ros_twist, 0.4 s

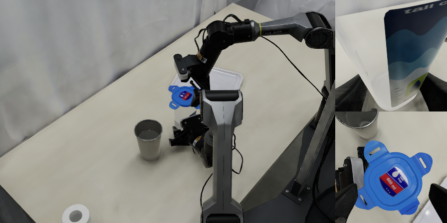R 341 17 194, 23 22 -95, 85 -53 8, 98. L 345 25 25, 83 -39 -39, -43 -90 0, 68. Camera -183 667 964, 48 -50 -72, -73 -69 -1

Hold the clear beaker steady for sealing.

right_twist: {linear: {x: -0.001, y: -0.004, z: 0.013}, angular: {x: -0.18, y: -0.13, z: 0.62}}
right_gripper: {position: 0.099}
left_twist: {linear: {x: 0.000, y: 0.000, z: 0.000}, angular: {x: 0.00, y: 0.00, z: 0.00}}
left_gripper: {position: 0.027}
